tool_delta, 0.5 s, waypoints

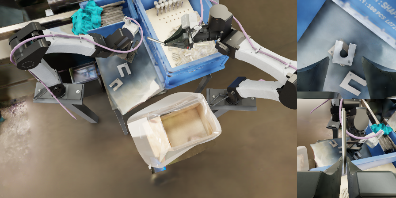R 66 772 426, -99 13 -9, -11 -12 99, 8. L -98 985 497, 39 76 52, 83 -6 -55, 73. Camera 1024, 0 97 26, 100 0 0

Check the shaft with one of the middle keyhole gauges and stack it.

R500500500500500500492 L516502497486508522501
